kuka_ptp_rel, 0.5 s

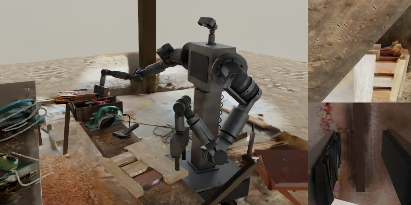R joints 138 -30 -78 -33 33 88 -62, 608 -829 48, 25 12 -96, 44 -90 0, 29. L joints 50 59 -76 -109 -43 144 -1, 408 548 177, -5 3 -100, -68 -73 1, 96. Camera 939 1617 935, -32 -88 -34, -94 34 0

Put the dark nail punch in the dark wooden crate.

R: PTP_REL {A1 -0.57, A2 -0.47, A3 -0.04, A4 1.01, A5 -0.27, A6 -1.85, A7 0.23}
R: GRIP(23.4)
